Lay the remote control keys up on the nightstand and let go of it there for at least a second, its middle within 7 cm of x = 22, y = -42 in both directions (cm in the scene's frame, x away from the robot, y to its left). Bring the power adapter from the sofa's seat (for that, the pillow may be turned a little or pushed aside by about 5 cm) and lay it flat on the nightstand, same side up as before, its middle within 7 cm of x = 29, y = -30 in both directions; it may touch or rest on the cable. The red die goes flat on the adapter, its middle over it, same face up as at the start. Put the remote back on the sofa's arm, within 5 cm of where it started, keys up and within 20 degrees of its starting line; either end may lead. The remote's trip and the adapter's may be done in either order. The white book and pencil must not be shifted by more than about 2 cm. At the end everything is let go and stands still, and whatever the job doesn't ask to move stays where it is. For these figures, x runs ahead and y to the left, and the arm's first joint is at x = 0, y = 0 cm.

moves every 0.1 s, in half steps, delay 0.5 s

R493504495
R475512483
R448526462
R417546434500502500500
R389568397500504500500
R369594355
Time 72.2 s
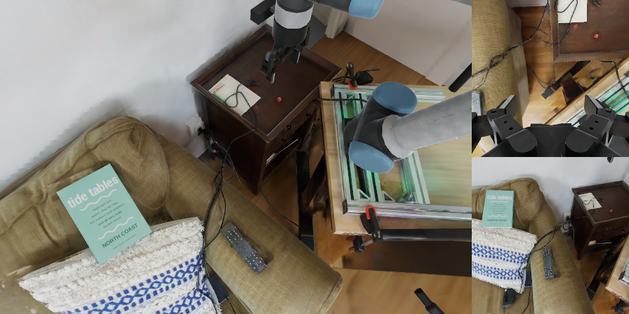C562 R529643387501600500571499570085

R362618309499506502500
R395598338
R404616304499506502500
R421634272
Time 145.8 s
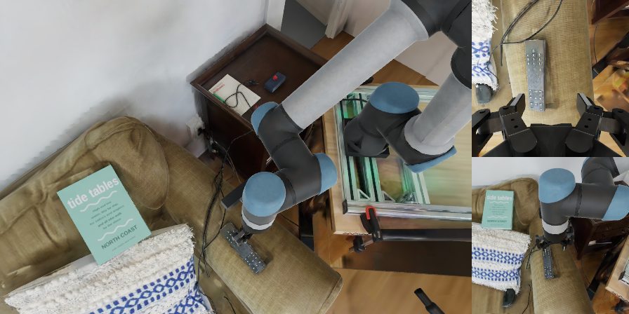C562 R512699297500600500576500565066

done
